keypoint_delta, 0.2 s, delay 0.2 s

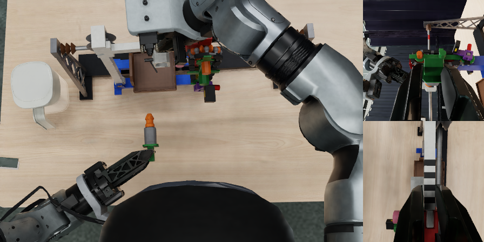R -29 576 226, -49 87 -2, -9 -2 100, 11. L -51 616 64, 83 -1 56, -2 100 5, 18. Camera 821, 0 98 18, 100 0 0

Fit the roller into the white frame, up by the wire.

R501515499502501508504502487 L500500500500482499500518501
